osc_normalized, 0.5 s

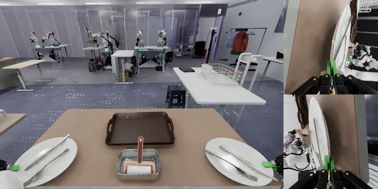R 274 -539 42, 31 87 -39, -13 -36 -92, 7. L 247 554 42, 42 -82 -38, 17 -34 92, 6. Camera -113 -2 573, 90 2 -44, 2 -100 -1

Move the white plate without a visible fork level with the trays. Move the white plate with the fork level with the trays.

[0.150, 0.037, -0.002, 0.000, 0.000, 0.000, 1.00, 0.154, -0.013, 0.000, 0.000, 0.000, 0.000, 1.00]
